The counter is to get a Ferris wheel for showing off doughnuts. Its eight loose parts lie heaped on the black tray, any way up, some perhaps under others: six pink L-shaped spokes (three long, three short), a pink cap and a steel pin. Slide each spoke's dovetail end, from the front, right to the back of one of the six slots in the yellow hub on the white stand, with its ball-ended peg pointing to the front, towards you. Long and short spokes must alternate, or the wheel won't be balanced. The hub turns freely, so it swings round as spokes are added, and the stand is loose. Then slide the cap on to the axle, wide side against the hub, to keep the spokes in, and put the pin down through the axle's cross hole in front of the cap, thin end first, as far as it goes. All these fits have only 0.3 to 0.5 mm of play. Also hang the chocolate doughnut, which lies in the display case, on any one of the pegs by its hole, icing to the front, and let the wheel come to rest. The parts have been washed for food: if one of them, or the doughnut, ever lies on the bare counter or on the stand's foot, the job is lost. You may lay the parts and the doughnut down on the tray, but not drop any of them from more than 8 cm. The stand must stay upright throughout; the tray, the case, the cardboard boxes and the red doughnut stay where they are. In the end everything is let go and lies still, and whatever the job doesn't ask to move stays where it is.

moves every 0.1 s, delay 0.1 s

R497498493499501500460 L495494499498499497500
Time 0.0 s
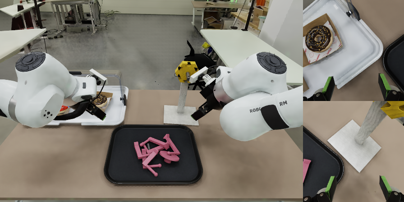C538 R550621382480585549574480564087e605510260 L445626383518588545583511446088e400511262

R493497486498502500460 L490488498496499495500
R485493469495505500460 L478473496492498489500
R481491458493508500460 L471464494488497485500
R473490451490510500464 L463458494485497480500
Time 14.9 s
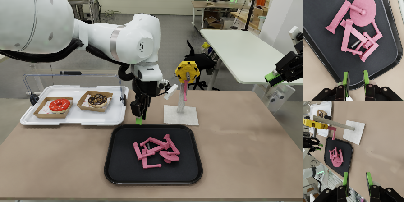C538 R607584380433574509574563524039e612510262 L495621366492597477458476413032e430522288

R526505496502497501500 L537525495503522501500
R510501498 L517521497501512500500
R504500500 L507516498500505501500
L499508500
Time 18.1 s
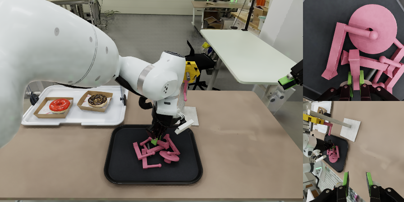C538 R616586378432573509572564528039e614511266 L506644362486597482435477427016e441530292

L500500500500500500484
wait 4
L500496500
L500492500
L500478499
L499467499
L498466499
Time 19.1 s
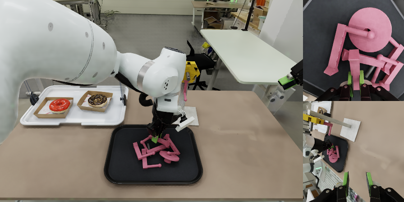C538 R616586378432573509572564528039e614511266 L507637362486597482435478427016e440529291

L498474499
L499490500
L499497500
hold
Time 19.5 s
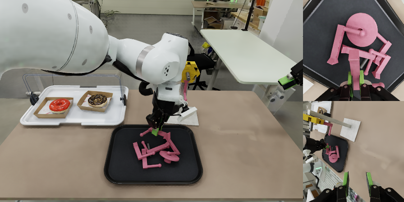C538 R616586378432573509572564528039e614511266 L506631362486597482435477427016e437527290

hold
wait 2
L502489500501497498490
L504479500502494496490
L509458502503488490490
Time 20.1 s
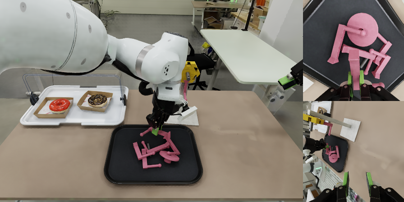C538 R616586378432573509572564528039e614511266 L507628362488598483437479425016e436526289

L511447504504483487490
L513450521505480485490
L513461536505480486490
L516478554504481486490
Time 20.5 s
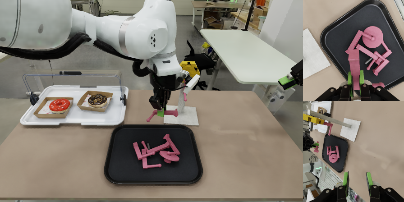C538 R616586378432573509572564528039e614511266 L512606371513599491459497409016e428521287

L517482561504481486490
L514488555503486490490
L510492545502492494490
L507495527500497497490
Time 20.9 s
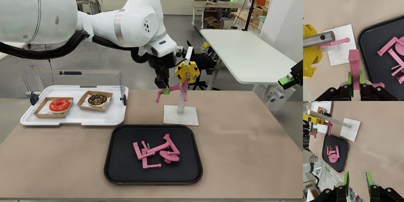C538 R616586378432573509572564528039e614511266 L517601391527596500478506403016e430524292

L503498517
L501499505
L501499501
hold
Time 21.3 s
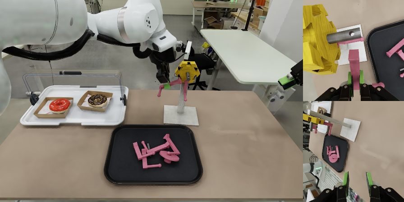C538 R616586378432573509572564528039e614511266 L518601397529596500480506402016e433527296

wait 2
L500500503
L500499506
L501499510501501500490
L502499509
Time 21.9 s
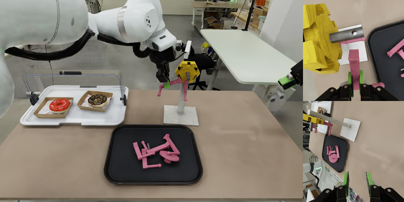C538 R616586378432573509572564528039e614511266 L518600399529596500480507402016e433528297

L502499506
L501499505
L501500505
L501501505
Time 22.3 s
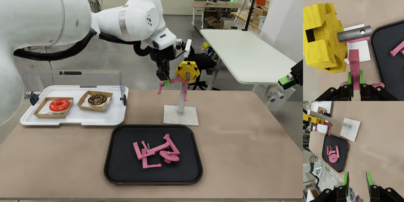C538 R616586378432573509572564528039e614511266 L518600402529596501480507402016e435530299

L500501504
L499500502499499500490
hold
L500500499497495500490
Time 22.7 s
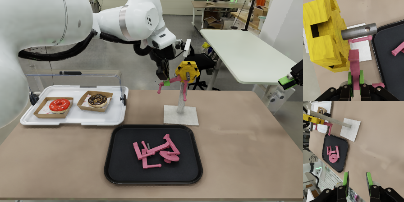C538 R616586378432573509572564528039e614511266 L518600402529596501480507402016e435530299

L500500498495492500490
L500500499495492501490
L501499501495493501490
L501499502497496500490
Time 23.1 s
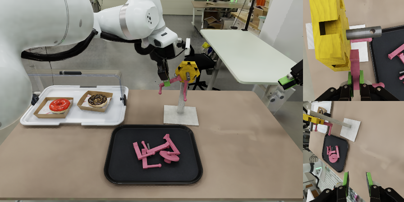C538 R616586378432573509572564528039e614511266 L518601402529596497492499400016e435531300

hold
hold
hold
hold
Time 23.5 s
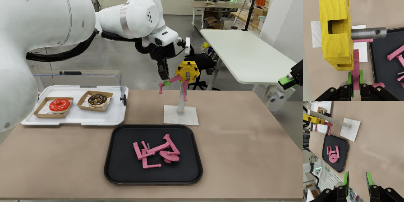C538 R616586378432573509572564528039e614511266 L518600402529596496492498400016e436532301

L500500503
L500500506501500501490
L501500506
L500499506
L500499504
L500500504
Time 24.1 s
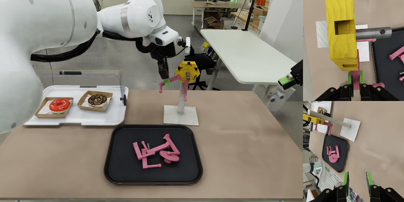C538 R616586378432573509572564528039e614511266 L518600404528596497492499400016e437533302

L500500502
hold
hold
L500500501500500500518
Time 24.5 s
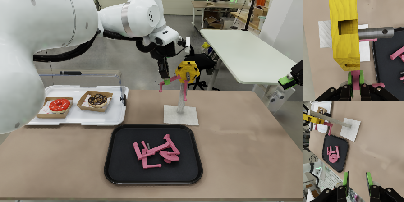C538 R616586378432573509572564528039e614511266 L518600404528596497492499400016e437534303

L500500501500500500518
L500500501500500500518
L500501500500500500510
hold
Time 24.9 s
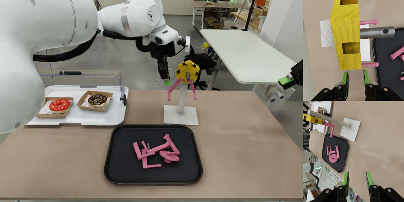C538 R616586378432573509572564528039e614511266 L518600405528596497492499400034e437534303

hold
hold
hold
hold
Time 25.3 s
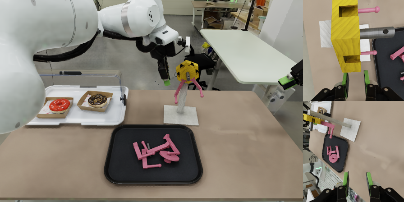C538 R616586378432573509572564528039e614511266 L518600405528596497492499400034e437534303

hold
hold
hold
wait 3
R491503497501497499486 L499494499
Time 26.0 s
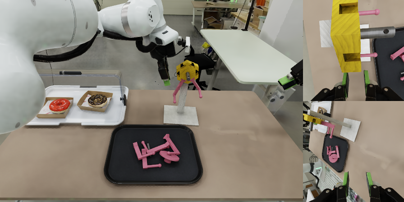C538 R616586378432573509572564528039e614511266 L518600405528596497492499400034e437534303

R482506494503494497486 L497489500
R461513487506487493488 L486481498498497500500
R448517482509482489500 L475477497496494499500
R438521479510479488500 L455480493492489495500
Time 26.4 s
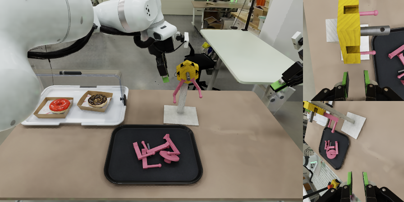C538 R605589375436576504570557543025e613511262 L515595404529596497496498400034e434532302

R438521480512479488500 L444487488489484493500
R438522479511478488500 L433496486487482491500
R437522479511478487500 L435497486487481491500
R438521480511478488500 L434499486486480490500
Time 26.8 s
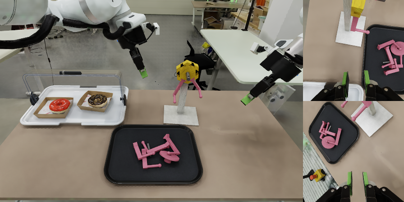C538 R575598365452588497556534575025e610511251 L487590400542590489522479405034e419521294

R439521481512479488500 L433498486486479491500
R439521480512479488500 L434496485486480491500
R437520481511478488500 L435496485487480491500
R438520481511478488500 L435497486487480490500
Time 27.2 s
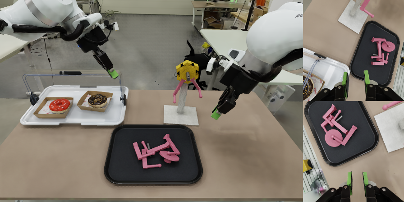C538 R549607356469595499531511594025e608512249 L459589395557581487545456422034e406515285

R438521483511478488500 L434497487487480491500
R437521482511478488500 L434495487486480491500
R437520483511479488500 L434495488486480491500
R437519485511479488500 L434496487487480490500
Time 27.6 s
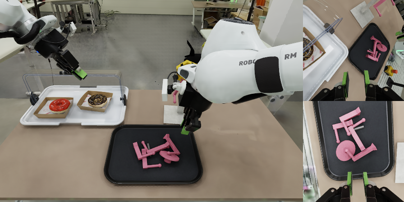C538 R523616348485599506498493600025e602511255 L430587390570571492558437449034e397513279

R436519484511478489500 L434496487487480490500
R446521487510482490500 L438495488487481491500
R456523492508486492500 L441495490488483492500
R475520498505492495500 L458497493491488494500
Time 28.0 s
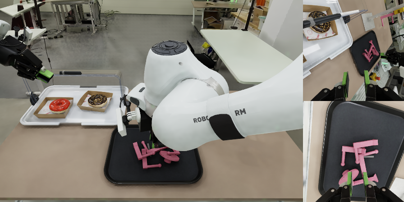C538 R502623342495599516471483594025e594512265 L406586385579561500560423476034e392513276

R487515502502497498500 L472498496494492496500
R499505504 L491498501497497499500
L497498502
R499498500
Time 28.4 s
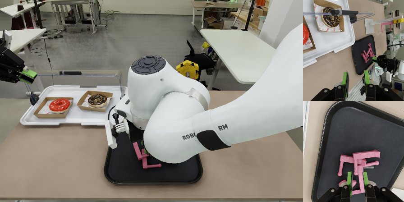C538 R497629342498598518466482592025e590513273 L396586383581558504558419488034e391513277

hold
hold
hold
hold
hold
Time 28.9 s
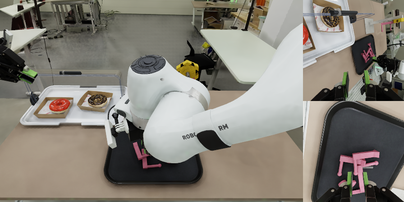C538 R497628342498598519466482592025e590513272 L396586384581558504558420488034e391513277

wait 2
R500500501500494500493
R499499503500489499493
R499498506498479498495
R498498509497470497500
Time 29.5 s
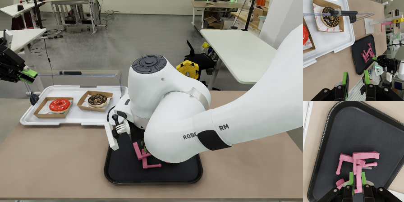C538 R497628343497598519454482587017e590513273 L396585384581558504558419488034e391513277

R498497511496465497500
R497497511496463496500
R497497510496463496500
R497497511496463496500
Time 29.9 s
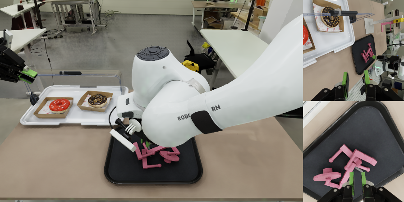C538 R497627347495599512412490547017e590514276 L396585384581558504558419488034e391513277

R498497512496463496500
R498497511496463496500
R497496511496463496500
R498497512496463496500
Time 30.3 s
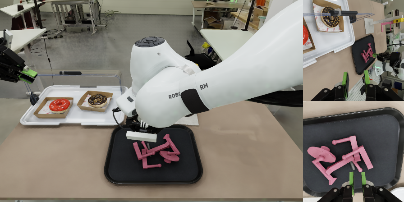C538 R496625351497600505400497494017e588515282 L396585384581558504558419488034e391513277

R498503511497469497500
R498508509497475497500
R499513504499486499500
R499511503499494500500
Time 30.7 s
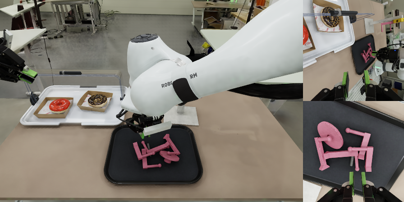C538 R496628355500600500409500459017e586517287 L396585384581558504558419488034e391513277

R500506501
R499502501
R498500502
hold
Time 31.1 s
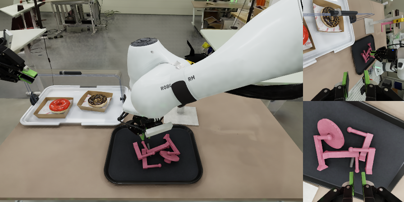C538 R496629355500600500410500457017e586518289 L396585384581558504558419488034e391513277

hold
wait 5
R500506499
R500512499500500499500
R500522499
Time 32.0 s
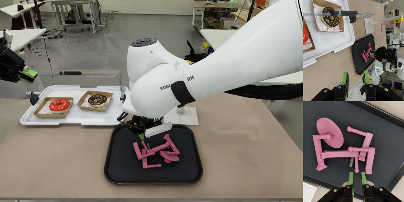C538 R496632355500600500410500457017e585519290 L396585384581558504558419488034e391513277

R499527499
R500526499
R500521500
R500512501
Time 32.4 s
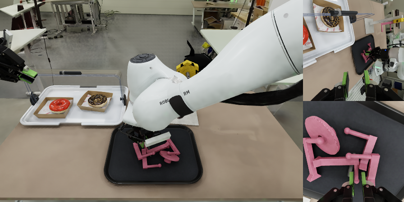C538 R496642355500600500410500457017e583521294 L396585384581558504558419488034e391513277

R500507500
R501503500
hold
R500500500501501499482
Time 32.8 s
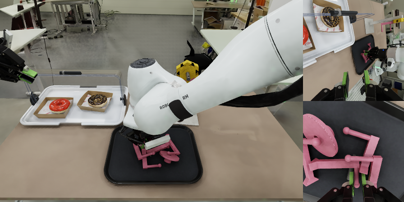C538 R496644355500600500410500457017e583521295 L396585384581558504558419488034e391513277

R500500500501501499482
R500500500501500500485
R501500500500500500492
R501500500500500500492
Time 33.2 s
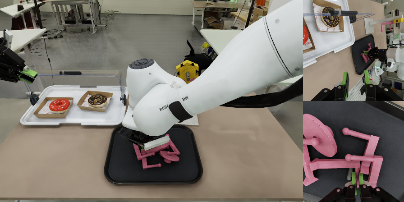C538 R496644355501600501410501457008e582521295 L396585384581558504558419488034e391513277

R501500499500500500492
hold
hold
hold
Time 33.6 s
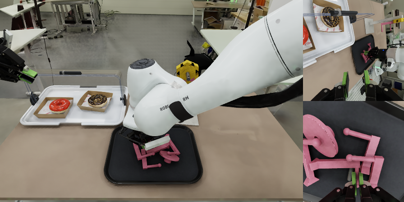C538 R496644355501600501410501457008e583521295 L396585384581558504558419488034e391513277

hold
R499496500
R500492500
R500478500
R500467499
R500467499
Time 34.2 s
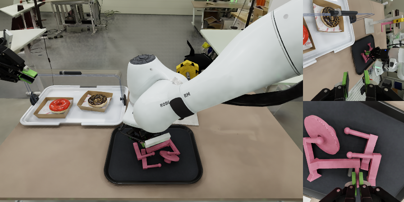C538 R496638355500600501410501457008e584520293 L396585384581558504558419488034e391513277

R501475499
R501491501
R500497501
hold
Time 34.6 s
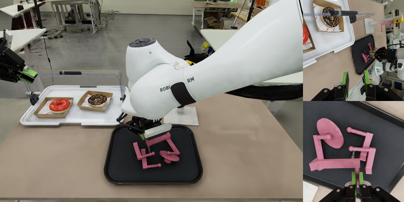C538 R496630355501600501410501457008e585518289 L396585384581558504558419488034e391513277

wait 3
R504497501500506500492
R508494502501511499492
R517488503501521498492
R524484503502530498492
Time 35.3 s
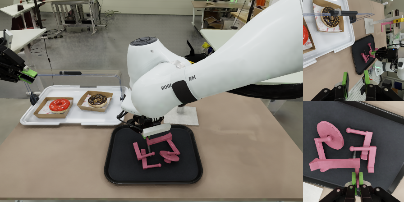C538 R499628356502600501404502474008e587517286 L396585384581558504558419488034e391513277

R528481505502535499492
R529481504503537499492
R529481504503537498492
R528481504503537498492
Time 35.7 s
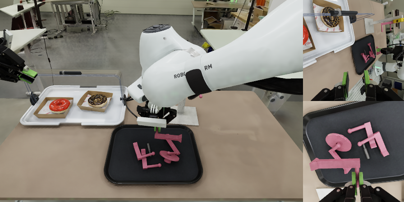C538 R509621358505600503402504521008e590514280 L396585384581558504558419488034e391513277

R528480505503537499492
R528481505503537499492
R529481504503538499492
R528481504503538499492
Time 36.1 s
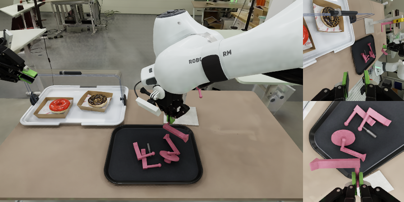C538 R520613360509600504429503570008e594512274 L396585384581558504558419488034e391513277

R528481506504537500492
R527482507504537500492
R527482510504537500492
R526482512504537499492
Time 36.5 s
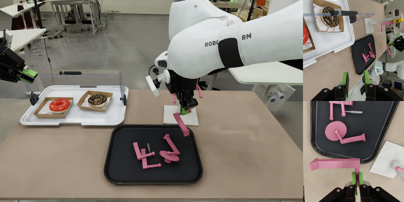C538 R532605364511599504478498597008e596511269 L396585384581558504558419488034e391513277

R525482513504537500492
R525482513504537500492
R526482513504537500492
R526482513503537500492
